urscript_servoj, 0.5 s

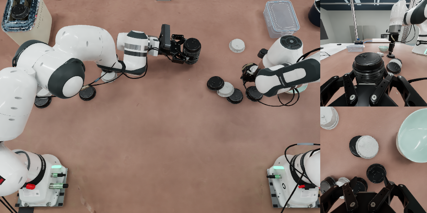R joints 20 5 -3 -156 0 161 46, 381 -413 44, 0 -2 -100, -47 -88 2, 89. L joints -36 57 -5 -79 -108 130 139, 552 -128 102, 1 -97 -22, -100 -1 0, 84. Camera -97 15 1034, 36 1 -93, 0 -100 -1
servoj([0.3461, 0.0832, -0.0524, -2.7304, -0.0055, 2.8116, 0.8045]) # right
rq_move(1) # right
servoj([-0.6368, 1.0029, -0.0954, -1.3871, -1.8894, 2.2671, 2.4345]) # left
rq_move(14) # left

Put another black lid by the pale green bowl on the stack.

servoj([0.3159, 0.0780, -0.0540, -2.7748, 0.0500, 2.8531, 0.7236]) # right
rq_move(0) # right
rq_move(46) # left
